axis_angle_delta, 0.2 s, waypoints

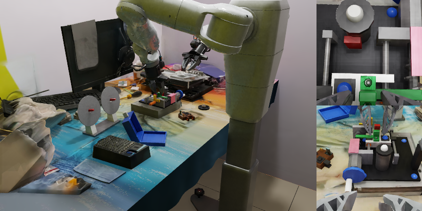R 385 -236 169, 4 83 -56, 100 -6 -1, 26. L 408 -13 94, 0 -34 -94, -100 1 0, 24. Camera -335 999 522, 55 -75 -36, -81 -59 -1

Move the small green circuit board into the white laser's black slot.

right position: 0.0 0.0 0.0; gripper: 2.6
left position: -0.1 0.0 0.4; gripper: 2.5
